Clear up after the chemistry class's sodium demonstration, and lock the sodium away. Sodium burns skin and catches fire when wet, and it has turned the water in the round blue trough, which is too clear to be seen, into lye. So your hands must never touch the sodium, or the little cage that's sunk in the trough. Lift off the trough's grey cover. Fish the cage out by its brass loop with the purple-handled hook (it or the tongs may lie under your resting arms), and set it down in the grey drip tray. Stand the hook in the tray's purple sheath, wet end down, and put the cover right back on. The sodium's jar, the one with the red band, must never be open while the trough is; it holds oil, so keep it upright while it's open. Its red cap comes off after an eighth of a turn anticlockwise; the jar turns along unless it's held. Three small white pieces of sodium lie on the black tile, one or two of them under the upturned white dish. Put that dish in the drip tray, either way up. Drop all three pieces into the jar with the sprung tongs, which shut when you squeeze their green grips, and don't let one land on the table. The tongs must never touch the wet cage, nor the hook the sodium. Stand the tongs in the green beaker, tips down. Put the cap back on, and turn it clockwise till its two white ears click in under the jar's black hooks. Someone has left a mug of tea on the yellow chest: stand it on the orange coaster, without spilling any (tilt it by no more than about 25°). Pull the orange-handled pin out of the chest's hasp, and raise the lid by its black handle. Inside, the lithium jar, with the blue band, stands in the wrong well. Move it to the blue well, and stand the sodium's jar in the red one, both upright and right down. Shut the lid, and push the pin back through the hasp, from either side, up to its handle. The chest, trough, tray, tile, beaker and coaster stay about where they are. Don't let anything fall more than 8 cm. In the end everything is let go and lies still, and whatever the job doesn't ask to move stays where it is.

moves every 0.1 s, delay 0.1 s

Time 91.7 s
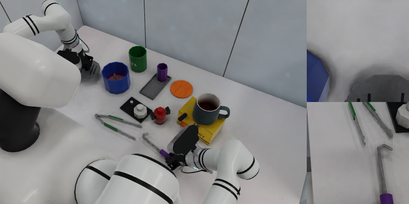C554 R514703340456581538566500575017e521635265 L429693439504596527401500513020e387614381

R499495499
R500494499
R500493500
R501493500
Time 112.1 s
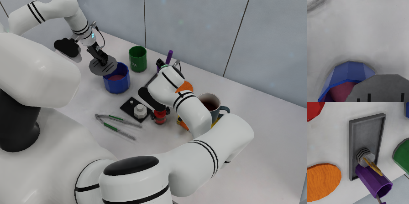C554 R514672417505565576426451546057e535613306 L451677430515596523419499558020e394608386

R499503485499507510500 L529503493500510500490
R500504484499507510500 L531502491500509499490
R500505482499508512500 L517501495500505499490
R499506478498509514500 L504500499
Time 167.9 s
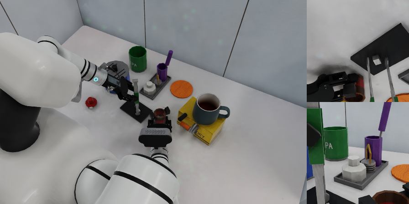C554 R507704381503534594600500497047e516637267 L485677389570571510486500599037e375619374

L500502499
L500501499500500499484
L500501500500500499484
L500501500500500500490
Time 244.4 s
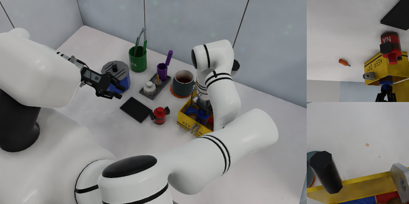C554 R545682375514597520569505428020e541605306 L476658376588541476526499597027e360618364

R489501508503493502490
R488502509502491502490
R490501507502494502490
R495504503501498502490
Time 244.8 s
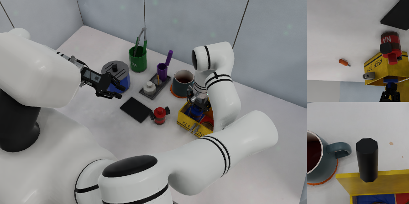C554 R540683378508597524577509437020e541605306 L476658376588541476526499597027e360618364

R498508501501499502490
R500508499
R501506498
R502505498
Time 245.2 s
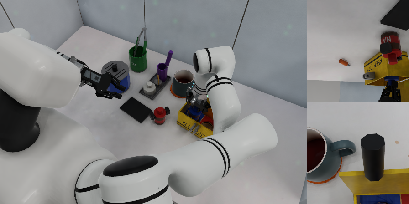C554 R540685379506596526578511438020e541606305 L476658376588541476526499597027e360618364

R502505497
R500505499499500499490
R499506501498499498490
R497505502498499497490
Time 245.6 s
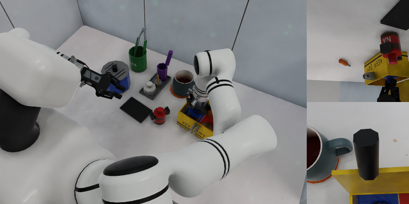C554 R540687378507597525578510438020e541607305 L476658376588541476526499597027e360618364

R498503501
hold
hold
hold
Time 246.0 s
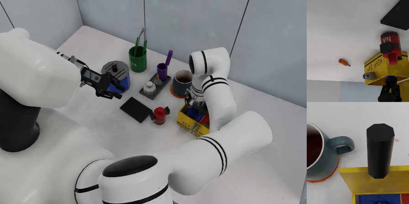C554 R540687379509597524579508439020e539607307 L476658376588541476526499597027e360618364

R499503501499500498490
R498505501498500497490
R497505502498500497490
R498503502
R498503502498500498490
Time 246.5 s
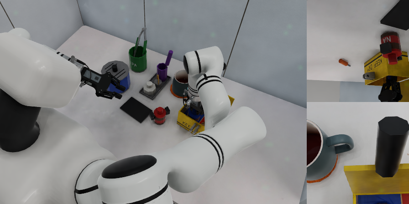C554 R539689379512597522578504438020e537607309 L476658376588541476526499597027e360618364

R498504502497500498490
R496504502498499498490
R498502502
hold
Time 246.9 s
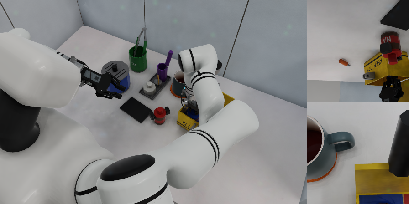C554 R539691379515597519579500438020e535607312 L476658376588541476526499597027e360618364

R500500501500500500514
R499500500500500500513
R499500500500500500511
hold
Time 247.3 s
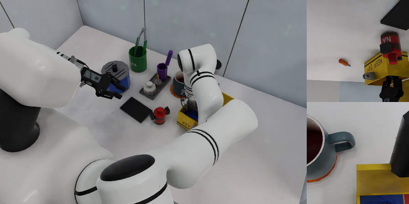C554 R538691379515597519579500438031e535606312 L476658376588541476526499597027e360618364

hold
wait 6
R500487500
R499474499
R492471499502498500500
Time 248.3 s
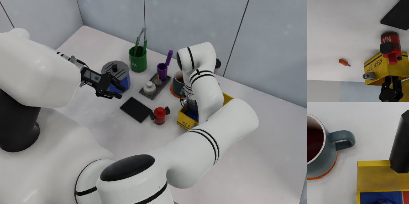C554 R538688379515597518579499438032e535606312 L476658376588541476526499597027e360618364

R484475497502496500500
R474487494501494500500
R469496494501493499500
R467501494501493499500
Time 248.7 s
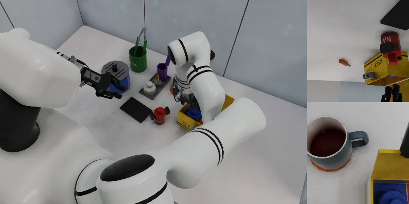C554 R530679378515597522582500443032e537604311 L476658376588541476526499597027e360618364

R466501495501493499500
R468501494501493499500
R471501495502493499500e490511500
R480500497501495500500e492509500
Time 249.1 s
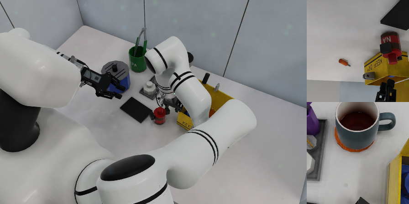C554 R516680376514596525588500452032e534607312 L476658376588541476526499597027e360618364

R483501496500497500500
R485500498501497500500
R485500498501496500500
R489499499
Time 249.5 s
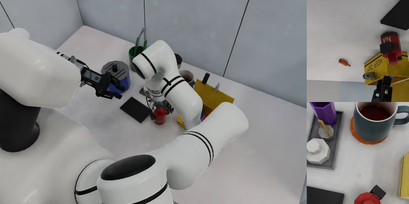C554 R509680374513596527590500457032e531610312 L476658376588541476526499597027e360618364

R491500498500498500500
R493500499
R494500499
R494500499501499499500
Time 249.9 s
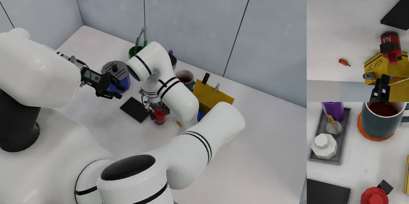C554 R506680374512595527591500459032e530611313 L476658376588541476526499597027e360618364

R493499499501498499500
R494500499
R497500500
hold
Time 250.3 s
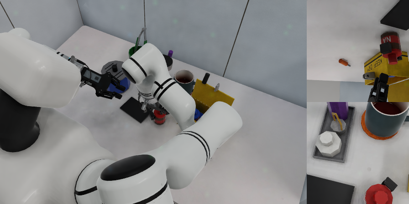C554 R504680373513595528592500460032e529611313 L476658376588541476526499597027e360618364

hold
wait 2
R503511508
R506523515
R506524516
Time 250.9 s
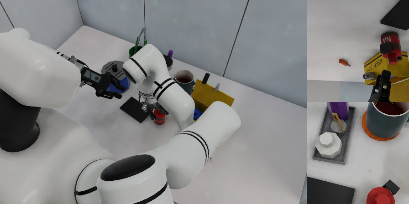C554 R505683376513595528592499460032e528611313 L476658376588541476526499597027e360618364

R505521513
R503512507
R501508505
R502510507
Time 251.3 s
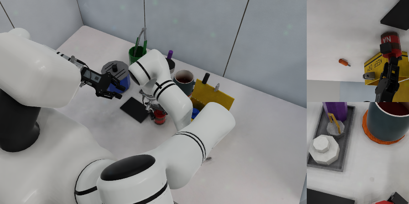C554 R507690380513595528592499460032e526613314 L476658376588541476526499597027e360618364

R501506505500500500468
R499501501500500501468
R499500500500499501481
R500500500500499500481
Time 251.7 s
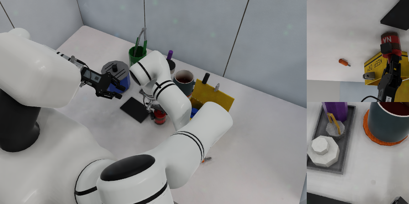C554 R507692381513595528592499460020e526613314 L476658376588541476526499597027e360618364

R500500500500500500481
R500494500
R500487500
R500483502e507488505
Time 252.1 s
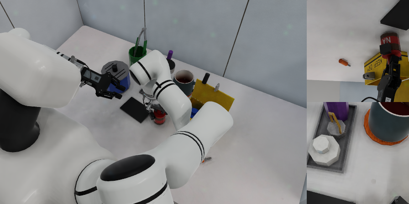C554 R507691381513595528592499460020e526612314 L476658376588541476526499597027e360618364

R501483501e507488505
R502490501
R501497501
hold
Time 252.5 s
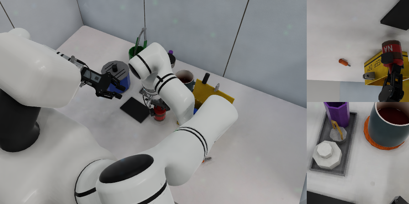C554 R507686381513595528592499461020e528609316 L476658376588541476526499597027e360618364

hold
R501482500500502500490
R501465500500504500490
R511455500501505500490
R521454495500505500490
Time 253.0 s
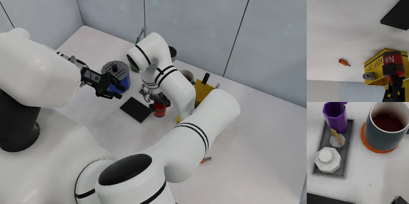C554 R507677381513595527590500457020e529606317 L476658376588541476526499597027e360618364

R532470493500505499490
R535486492500505499490
R535494489500505500490
R536496490500504500490
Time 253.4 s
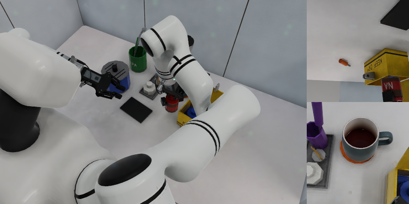C554 R519666378515595526587500451020e535600315 L476658376588541476526499597027e360618364

R537499489500503500490
R537499490500504500490e514504481
R536500490500504500490e512504482
R533501490500504500490
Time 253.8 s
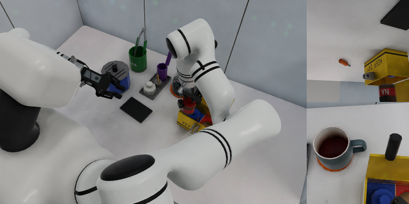C554 R533665374516595526585500447020e542600308 L476658376588541476526499597027e360618364

R529500491500504500490
R523500494
R513500496
R510501497500501500490
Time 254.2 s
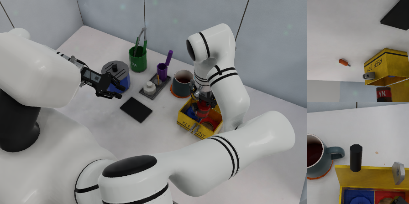C554 R544666371518595525582499443020e546600303 L476658376588541476526499597027e360618364

R510503498
R511503498500502499490
R509503498
R508502498
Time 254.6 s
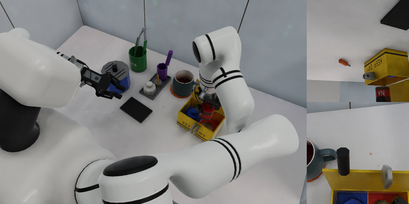C554 R547667370518595524582499442020e547600302 L476658376588541476526499597027e360618364

R508502497
R507502498
R506502499499501500490
R507501499
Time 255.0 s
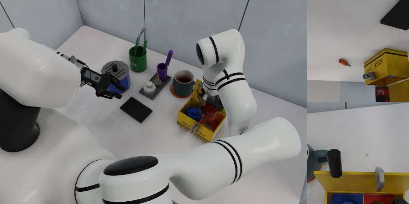C554 R550668369519595524581498442020e547601300 L476658376588541476526499597027e360618364

R504500500
hold
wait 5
R500507500500500498490
R500515501499500497490
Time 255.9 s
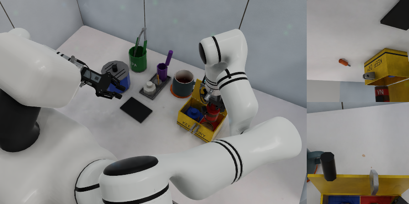C554 R551668369520595523581498441020e547601301 L476658376588541476526499597027e360618364

R497520500497500497490
R497521501496500496490
R497520503497500496490
R496518503498500496490
